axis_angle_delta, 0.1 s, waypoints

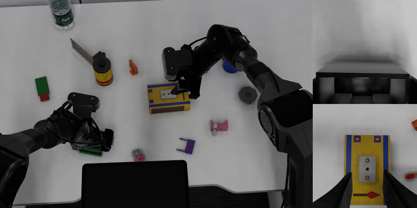R 385 -59 90, -3 48 -87, 100 7 0, 34. L 271 165 29, 25 -8 -97, -25 -97 1, 85. Camera -193 17 1144, 45 -2 -89, -5 -100 0

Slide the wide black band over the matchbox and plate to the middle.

right position: 0.0 0.0 0.0; rotation: -0.33 -0.08 -0.94 0.7; gripper: 3.3
left position: 0.0 0.0 1.5; gripper: 7.3
